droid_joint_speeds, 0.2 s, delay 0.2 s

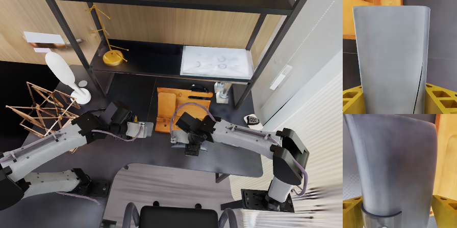R joints 59 110 82 -50 3 -31, 218 -55 75, 16 16 -97, 99 -3 15, 75. L joints -41 71 54 -41 -2 56, 240 199 153, 43 -31 -85, -89 4 -46, 53. Camera -87 14 842, 51 3 -86, 6 -100 0

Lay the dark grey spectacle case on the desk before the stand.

[-0.01, 0.05, -0.05, 0.10, -0.01, 0.00, 0.34, 0.00, 0.00, 0.00, 0.00, 0.00, 0.00, 0.55]
